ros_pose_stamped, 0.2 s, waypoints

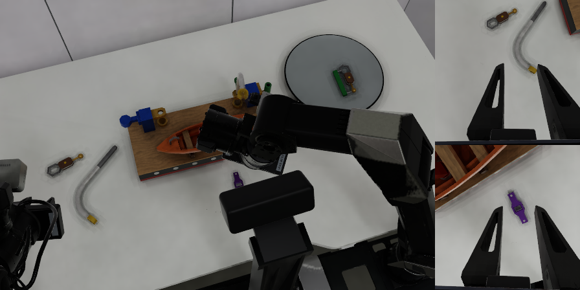R 241 -64 106, 36 -5 -93, -51 -85 -15, 31. L 223 302 186, 69 -17 -71, -24 -97 1, 34. Camera -105 101 902, 43 -13 -89, -28 -96 0
right_pose: {position: {x: 0.2412, y: -0.0642, z: 0.1057}, orientation: {x: -0.943, y: 0.274, z: -0.184, w: 0.028}}
right_gripper: {position: 0.0313}
left_pose: {position: {x: 0.2231, y: 0.3019, z: 0.1861}, orientation: {x: 0.917, y: -0.108, z: 0.381, w: 0.050}}
left_gripper: {position: 0.0340}

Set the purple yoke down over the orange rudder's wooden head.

right_pose: {position: {x: 0.2250, y: -0.0534, z: 0.0896}, orientation: {x: -0.952, y: 0.202, z: -0.228, w: 0.004}}
right_gripper: {position: 0.0320}
left_pose: {position: {x: 0.2231, y: 0.3019, z: 0.1862}, orientation: {x: 0.917, y: -0.108, z: 0.380, w: 0.050}}
left_gripper: {position: 0.0344}
